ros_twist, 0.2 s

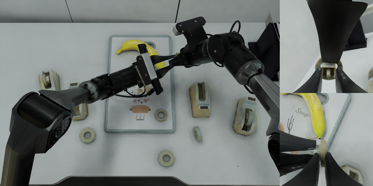R 435 -117 168, 39 27 -88, 43 -90 -9, 6. L 437 -88 147, 44 -89 -9, -83 -37 -41, 17. Camera 5 1 875, 41 1 -91, 1 -100 0

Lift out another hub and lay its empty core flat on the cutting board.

right_twist: {linear: {x: 0.025, y: -0.046, z: -0.005}, angular: {x: 0.00, y: 0.00, z: 0.00}}
right_gripper: {position: 0.000}
left_twist: {linear: {x: 0.000, y: 0.000, z: 0.000}, angular: {x: 0.00, y: 0.00, z: 0.00}}
left_gripper: {position: 0.000}
